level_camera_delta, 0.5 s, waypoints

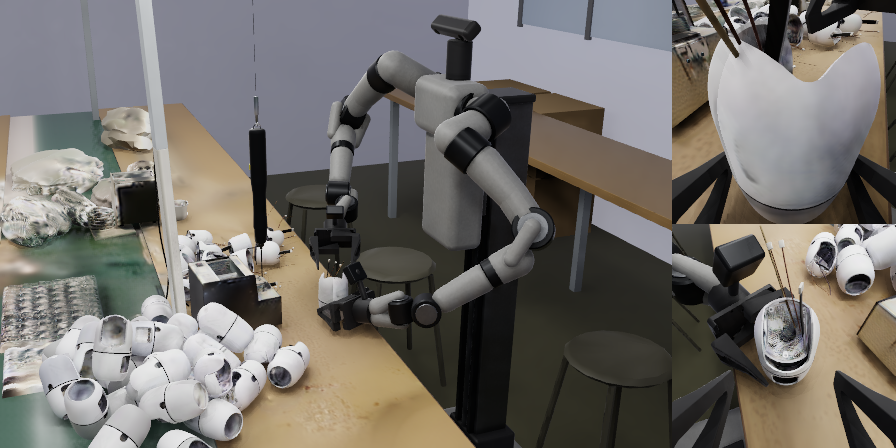R -3 749 1768, 0 44 -90, -100 0 0, 76. L -5 827 1700, -69 24 69, 71 0 71, 81. Camera 857, 0 34 94, 100 0 0

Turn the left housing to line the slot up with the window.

R499502494507501500467 L500499500499500500501
